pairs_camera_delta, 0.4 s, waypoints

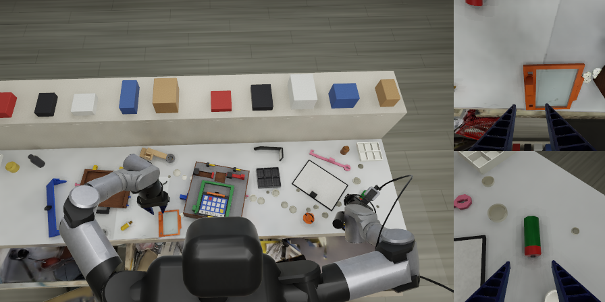R 566 215 1322, 47 -17 86, 74 62 -28, 49. L -285 252 1287, 3 64 77, 99 -11 6, 37. Camera 1341, 1 -42 -91

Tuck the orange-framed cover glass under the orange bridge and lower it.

R: position x=+0 y=+0 z=+0 rotation rx=+0.1 ry=+0.0 rz=+0.0 grip=-1 | L: position x=-1 y=+27 z=+34 rotation rx=+0.0 ry=+0.2 rz=+0.5 grip=-1
